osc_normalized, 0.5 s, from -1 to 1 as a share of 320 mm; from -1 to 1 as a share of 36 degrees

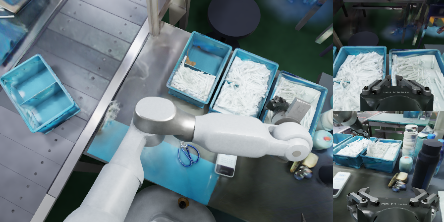R 308 -328 174, 80 25 -55, 29 -96 -2, 102. L 634 -97 151, 70 1 -71, 1 -100 0, 12. Camera 207 144 990, 24 11 -97, 44 -90 0

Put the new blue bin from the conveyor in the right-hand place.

[0.000, 0.000, 0.000, 0.000, 0.000, 0.000, -1.00, -0.053, 0.177, 0.052, 0.005, -0.002, 0.001, -0.61]
